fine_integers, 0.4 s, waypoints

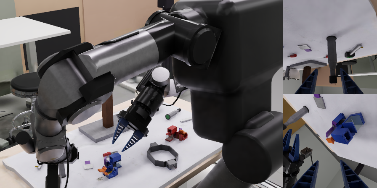R 283 142 102, -8 84 -53, -59 -47 -66, 38. L 362 323 93, 52 -45 -72, 67 75 1, 38. Camera -554 884 768, 65 -65 -40, -71 -70 0
28347,14228,10230,-20701,6302,4590,3825,36180,32265,9337,8635,22452,-3313,3781

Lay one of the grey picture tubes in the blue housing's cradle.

28339,14240,10247,-20701,6303,4588,3855,36538,32776,8848,7878,22463,-3291,3846
